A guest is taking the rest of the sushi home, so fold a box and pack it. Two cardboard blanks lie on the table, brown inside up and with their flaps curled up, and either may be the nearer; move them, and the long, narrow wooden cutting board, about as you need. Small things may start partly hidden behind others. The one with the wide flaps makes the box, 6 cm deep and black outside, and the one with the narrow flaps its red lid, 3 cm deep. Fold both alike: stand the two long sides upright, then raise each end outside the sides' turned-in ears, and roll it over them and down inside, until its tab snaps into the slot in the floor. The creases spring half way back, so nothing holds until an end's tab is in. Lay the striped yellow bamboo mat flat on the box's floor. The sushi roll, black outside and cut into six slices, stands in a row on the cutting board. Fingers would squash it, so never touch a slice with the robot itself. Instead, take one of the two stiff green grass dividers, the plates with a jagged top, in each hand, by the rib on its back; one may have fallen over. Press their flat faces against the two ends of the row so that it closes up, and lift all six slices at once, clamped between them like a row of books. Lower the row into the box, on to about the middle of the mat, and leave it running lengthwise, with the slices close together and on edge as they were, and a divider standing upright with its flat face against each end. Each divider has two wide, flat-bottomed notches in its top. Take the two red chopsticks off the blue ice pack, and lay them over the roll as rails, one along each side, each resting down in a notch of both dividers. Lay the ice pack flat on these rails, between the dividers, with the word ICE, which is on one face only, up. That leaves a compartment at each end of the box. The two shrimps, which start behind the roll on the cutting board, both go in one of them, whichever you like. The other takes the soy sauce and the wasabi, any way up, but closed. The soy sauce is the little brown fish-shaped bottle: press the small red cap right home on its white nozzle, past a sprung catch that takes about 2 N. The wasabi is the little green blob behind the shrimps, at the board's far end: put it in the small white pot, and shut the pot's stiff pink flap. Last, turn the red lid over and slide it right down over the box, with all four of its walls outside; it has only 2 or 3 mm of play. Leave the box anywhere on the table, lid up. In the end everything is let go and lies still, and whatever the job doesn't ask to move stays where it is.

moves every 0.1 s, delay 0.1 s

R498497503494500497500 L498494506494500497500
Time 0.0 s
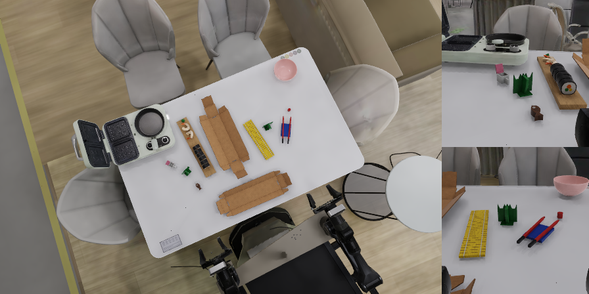C581 R613829251453507588588498547084 L482825187455505589589504545083

R496495506488499494500 L496487511488500494500
R490492507486496490493 L498480517483502496493
R486491506487494488493 L500471520483505500493
R483494504489491485493 L503473523483508504494
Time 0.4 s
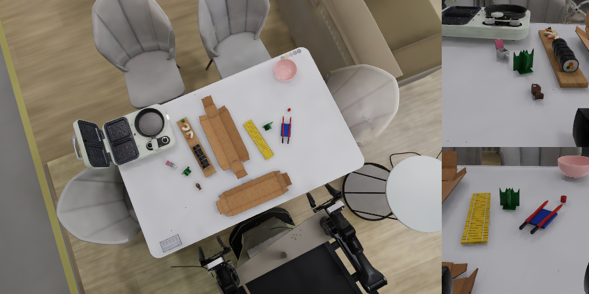C581 R611828252452521585587498549079 L481825190457522587590505543079

R483496503490489483500 L505475525482511507500
R481497502492487481495 L506478526482513508495
R479496501493486482500 L506478527483513508500
R479497501494485482495 L506480529484514508495
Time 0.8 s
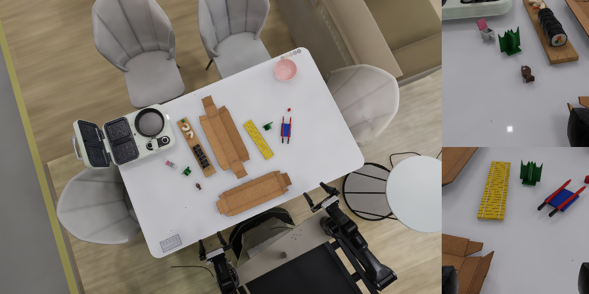C581 R605827253447539575579491560073 L483821197465541584594517531073

R479498500494485482500 L507482530484515507500
R479499500494485482500 L509484531485516506500
R478500498494485483500 L511485531486517506500
R478501497494484484495 L513487532486517506495
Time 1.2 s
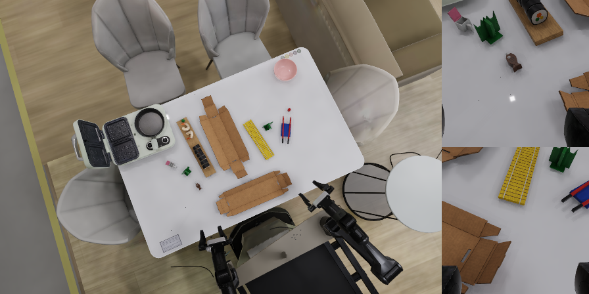C581 R598826253445555563565481573069 L484820206475557579596527511069

R478502497494484484495 L513488532487517505495
R480502497495484484495 L513490530488517504495
R482502495495486487500 L512490525490516504500
R486502495496488489500 L513490521493514503500
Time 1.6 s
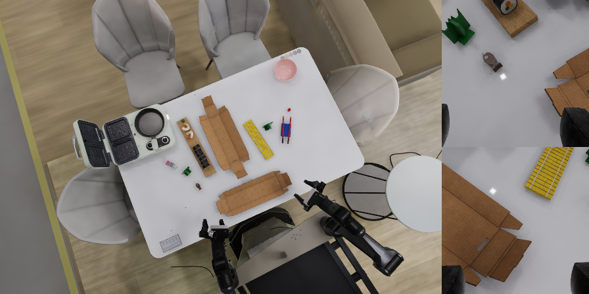C581 R591827253446567551550477583064 L487820215484568571594532491064

R492501495497493493500 L510488514497509502500
R494501495498494494500 L510487511499507501500
R495500495498494495500 L509487510499507501500
R496500496498494494500 L509487510498507501500
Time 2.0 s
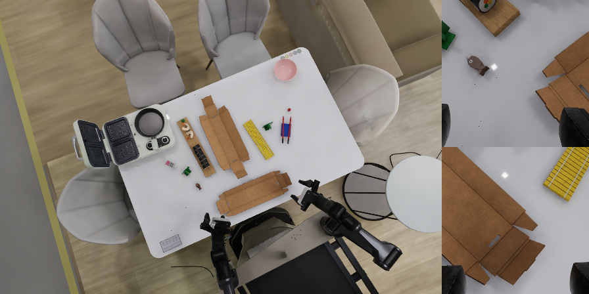C581 R586828252448574542539476589063 L489823220490575565592532476062

R497500495498494494500 L509487510499507501500
R497500494498494495500 L509487509499506500500
R497500494498495495500 L509486509499507500500
R497500495498495495500 L510486508499506500500
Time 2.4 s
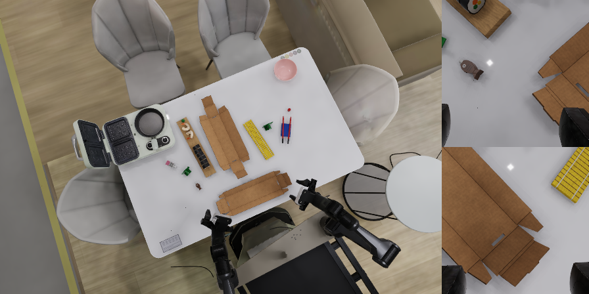C581 R584829252449577539533476591063 L490824223493579561590532469062

R499499495499496497500 L509485506501505500500
R502499496499498498500 L508484503502503499500
R504498496 L506484501503502499500
R503498496 L506483501503502499500
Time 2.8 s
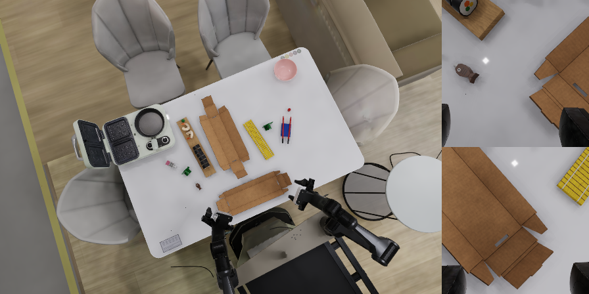C581 R583829252450579537530476592063 L491824225495580560588531466062

R503498496 L506483501503502499500
R504498495 L506483501503502499500
R504498495 L506484500503501499500
R504498496 L506483500503501499500
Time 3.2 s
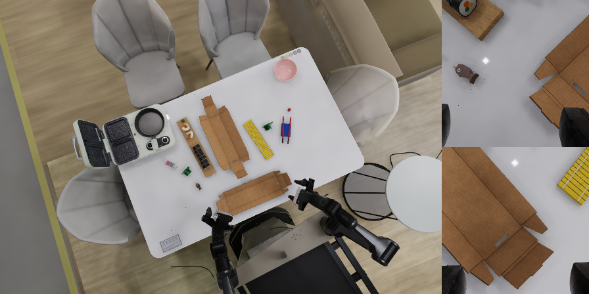C581 R583829252450579536530476592063 L491824225495580559588532465062

R504498496 L506483500503501499500
R504498495 L505484500503501499500
R503498495 L505483501503501499500
R504498495 L505483501504501499500
R504498496 L505483500504501499500
R504498496 L505484500503501499500
R504498496 L505484500503501499500
R504498496 L505483500504501499500
R504498496 L505483500504501499500
R504498496 L505484500503501499500
R504498495 L505484500503501499500
R504498495 L505483500504501499500
R504498496 L505483500504501499500
R504498496 L505484500503501499500
R504498496 L505484500503501499500
R504498496 L505483500504501499500
R504498496 L505483500504501499500
R504498496 L505484500503501499500
R504498496 L505484500503501499500
R504498496 L505484500503501499500
R504498495 L505484500504501499500
R503498495 L505484500503501499500
R504498496 L505485500503501499500
R504498496 L505485500503501499500
R504498496 L505486500503501499500
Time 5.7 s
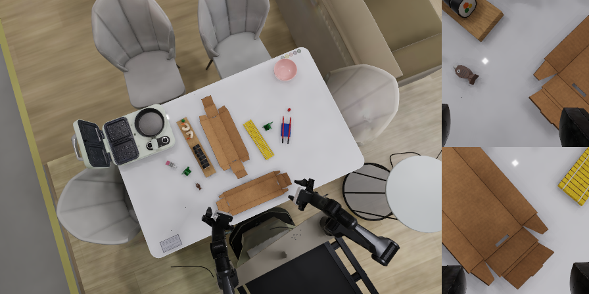C581 R583829252450579536529476592063 L491824225495580559588531465062

R504498496 L505486500503501499500
R504498496 L505486500503501499500
R504498496 L505487500503501499500
R504498496 L504487500503501499500
R504498496 L504487500503501499500
R504498496 L504487500503501499500
R504498496 L504487500503500499500
R504498496 L504487500503500500500
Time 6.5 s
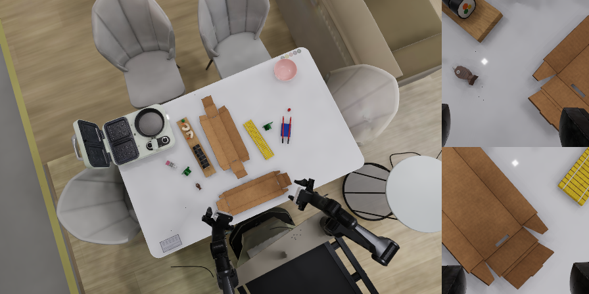C581 R583829252450579536529476592063 L491824225496580559588531464062

R504498496 L504487500503500499500
R504498495 L503487500503501500500
R503497496 L503487500503501500500
R502497497 L503487500503501500500
R503497497 L503487500503500500500
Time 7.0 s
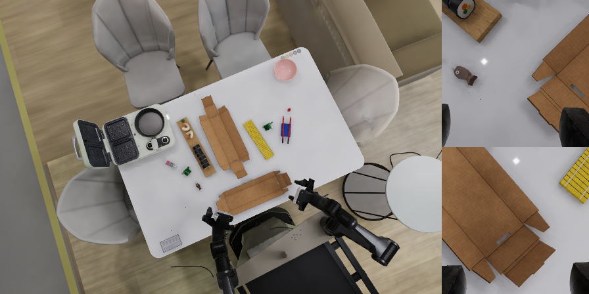C581 R583830251451579536529476593063 L492824225496580559588531464062

R503497497 L503487500503500499500
R503497497 L503487500503500499500
R503497497 L503487500503501500500
R503497497 L503487500503500500500
R503497497 L503487500503500499500
R502497498 L503487500503500499500
R501497499 L503487500503501500500
R501497499 L503487500503501500500
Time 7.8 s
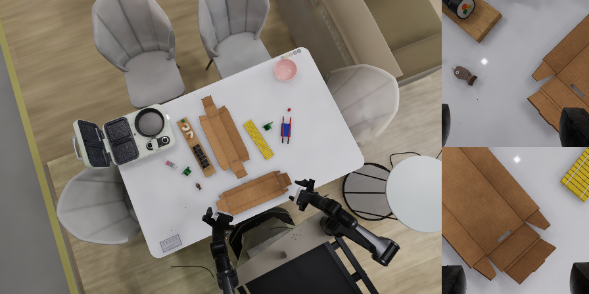C581 R583829251451580535529476593063 L492824225496580559588531464062

R501498499 L503487500503500499500
R501498499 L503487500503500499500
R501498499 L503487500503500499500
R501498499 L503487500503500499500
R501498499 L503487500503500499500
R501498499 L503487500503500499500
L503487500503500500500
L503487500503500500500
L502488499503501500500
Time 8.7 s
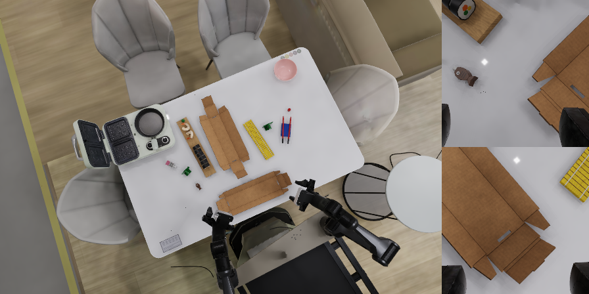C581 R583829251451580536529476593063 L492823225496580560588531464062

L502490499
L502490499
L502491499
L502491499
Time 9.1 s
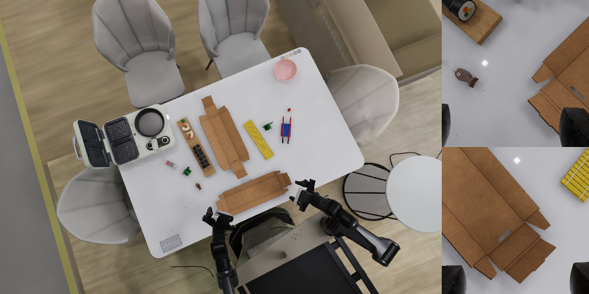C581 R583829251451580535529476593063 L492823225496580560588531464062

L502490499
L502490499
L501491499
L502490499
L502489499
L502489499
L502489499
L502488499
L502488499
L502490499
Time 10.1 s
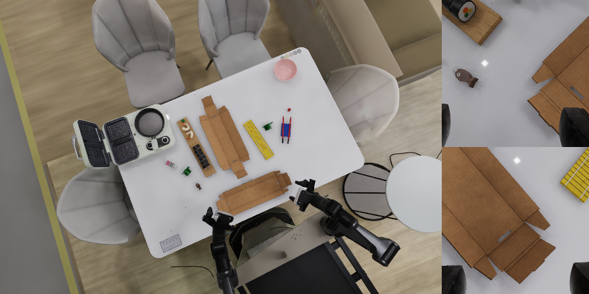C581 R583829251451580535529476593063 L492822225496580560588531464062

L501492499
L501493499
L501494500
L501494500
L501493500
L501493500
L501493499
L501493499
L501493500
L502494500
L502493500
L501493500
L501493499
L501493499
L501493500
L501493500
L501493499
L501493500
L502493500
L502493500
L501494500
L501493499
R492503498499494495494 L506498509498506500494
R484505496497488490494 L512502518493512501494
R480508494496485487494 L515506523490516502495
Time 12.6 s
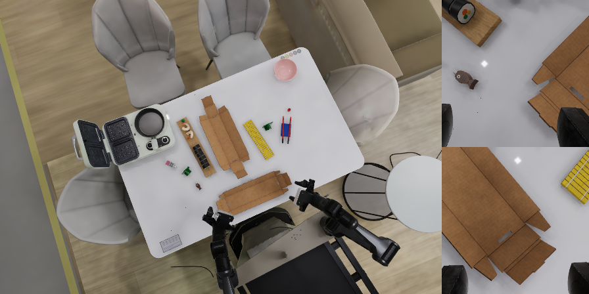C581 R582828250451580534526476594059 L492822227497581559587531461058

R482511493496486487500 L517507520490516502500
R486511493496488489500 L516505516492514501500
R492509495497493492500 L512500509496509500500
R495508496498494493500 L511499506497508500500
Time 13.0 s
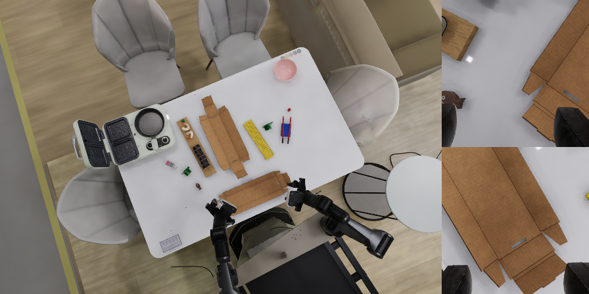C581 R576830249456586525510478597055 L495826233503586550580528446055

R496507495498494494500 L511499505497508499500
R496507495498494494500 L511499505497508499500
R496507495498494494500 L511498504497507499500
R497507495498495494500 L511497503497506499500
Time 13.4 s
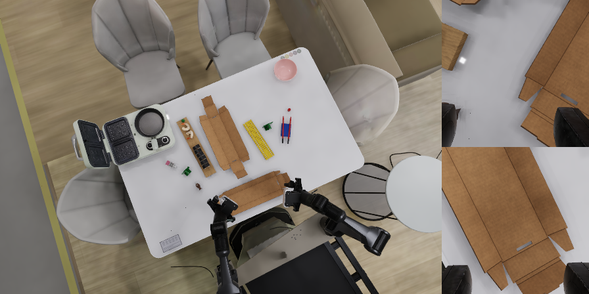C581 R573831248459589520502479598055 L497829236507589546575526439055

R497506495498495494500 L511497503497506499500
R498506495498495494500 L510497502497507499500
R500505496498496495500 L509495500498506499500
R502505497499497496500 L508493498499504499500
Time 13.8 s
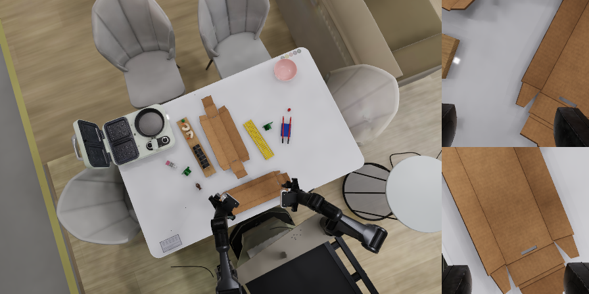C581 R571832247461590517498480598055 L499830238508590542572524435055

R503504497499498497500 L507491497
R504503497 L507491496
R504503497 L506492496
R504503497 L506492496
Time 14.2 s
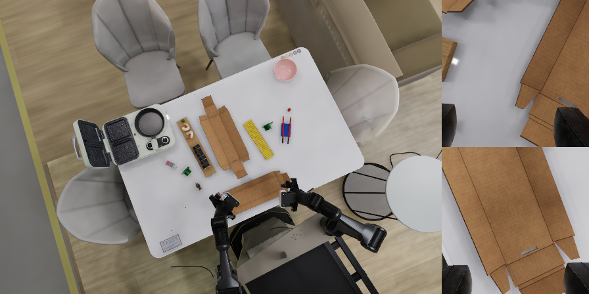C581 R571833247462591517495480598055 L499831239509591541570523433055

R504503497 L506492496
R504503497 L506492496
R503503498 L506491496
R502502498 L506491496
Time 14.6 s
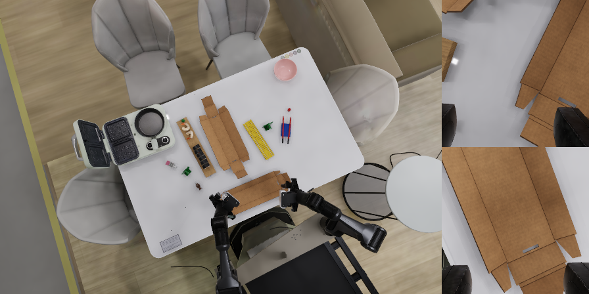C581 R571833247463592516495481598055 L499831239509591541570523433055

R501502499 L505492496
R501502499 L505492497
L504492497
L504492497
L504492497
L504492497
L504492497
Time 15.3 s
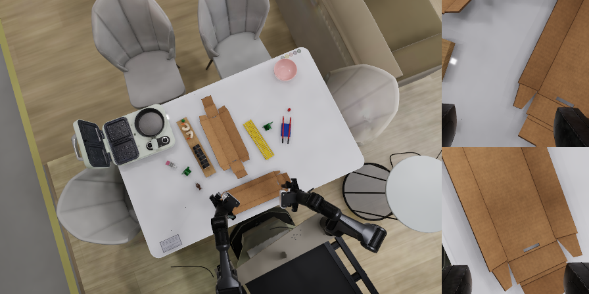C581 R572833247463592516495481598055 L500831239510591540570523432055

L504493497
L503494498
L501497499
L501498499
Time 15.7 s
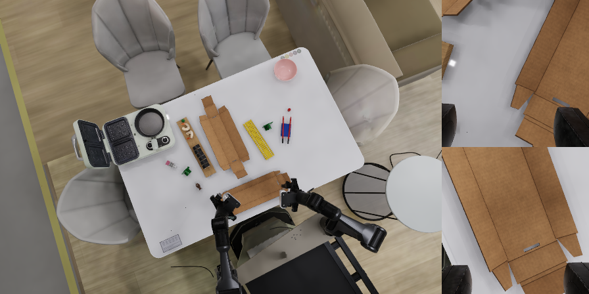C581 R572833247463592516495481598055 L500829238510591541570522432055

hold
hold
hold
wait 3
R493504496499494496495 L507507507496506500494
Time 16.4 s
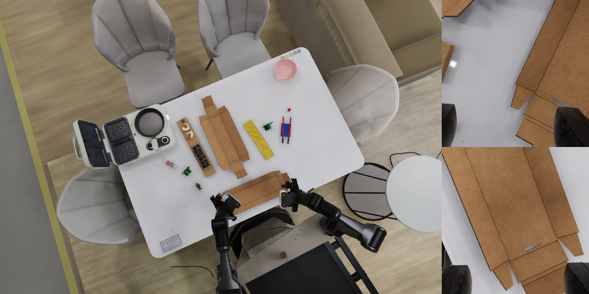C581 R572833247464592516494481598055 L501829238511591541570523432055

R485508492497488491495 L514515515492513501494
R481509490497485489495 L518521518490517501495
R482507491497486491500 L517524516490517500500
R486505492498488492500 L514521512491514500500
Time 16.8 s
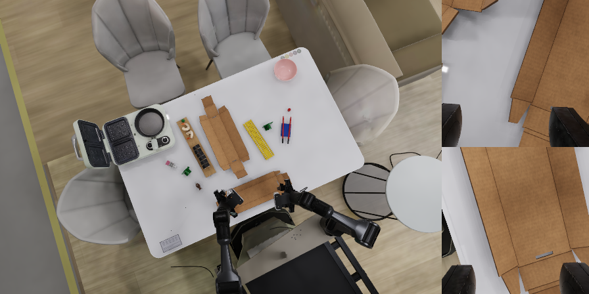C581 R568837244470595509483486598050 L504831242514593535562519424049

R492501496499492495500 L509514507494509500500
R494499496499493496500 L508511504495507500500
R496499496499494497500 L507510503495507499500
R496499496499494497500 L507510502495507499500
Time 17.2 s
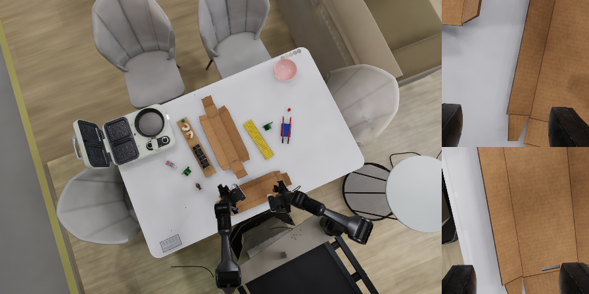C581 R564839242477597504472490596049 L508836245518595527552514415048

R496499496499495497500 L507509501495506499500
R496498496499495497500 L507508501495505499500
R497498495499495497500 L507508501496505499500
R497497495500495497500 L507508500496505499500
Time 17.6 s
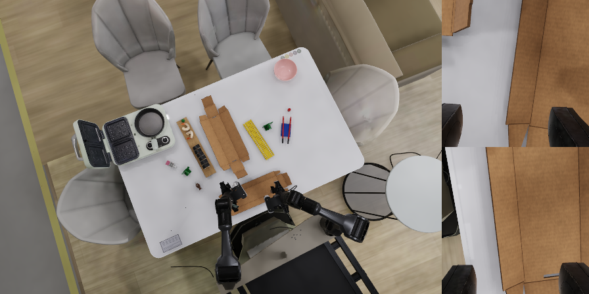C581 R562841241481598501466493594049 L510839247520596522545511412048

R499497496500496498500 L506507499496505499500
R500496498500497499500 L504504498496503499500
R502495500 L503502497497502499500
R502494500 L502501496
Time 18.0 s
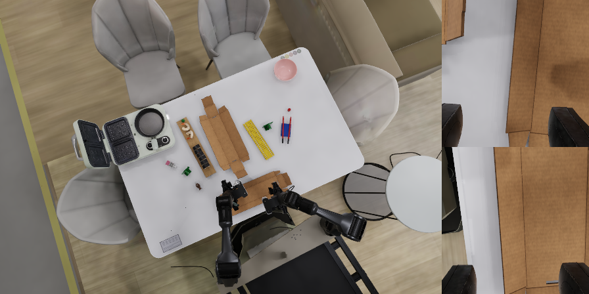C581 R561842240483599499463494593049 L511841248521596519542509410048

R503493500 L502501496
R503493500 L502501496
R503494500 L501501496
R503494500 L501501496
R503494500 L501501496
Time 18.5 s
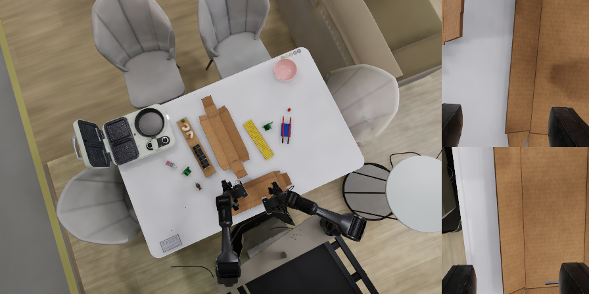C581 R560842240483598499462494592049 L511841248521596519541508409048

R503494500 L501501497
R503494500 L501501497
R502494500 L501501497
R502495501 L501501497
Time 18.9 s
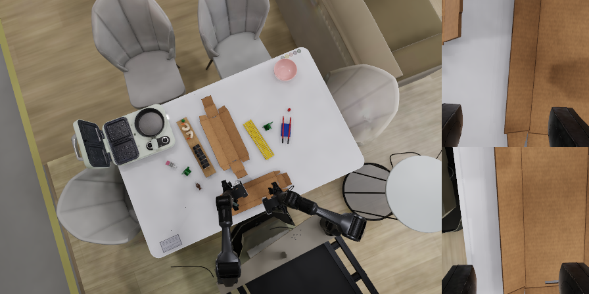C581 R561842240483599499462494592049 L511841248522596518541508409048

R501496501 L501501497
R501496501 L501501497
R501496501 L501501497
R501496501 L500500498
